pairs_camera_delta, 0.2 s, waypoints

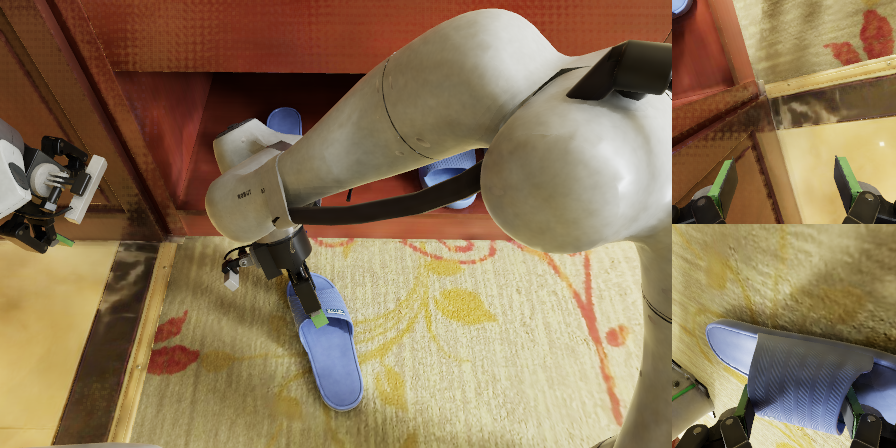R -36 153 822, 33 85 41, -23 -35 91, 75. L -376 -14 687, 11 35 93, -22 92 -32, 87. Camera 801, 0 -58 -81

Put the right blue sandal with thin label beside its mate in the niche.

R: position x=-7 y=-14 z=-29 rotation rx=+4.3 ry=+5.1 rz=+10.1 grip=-39 | L: position x=+0 y=+0 z=+0 grip=+1
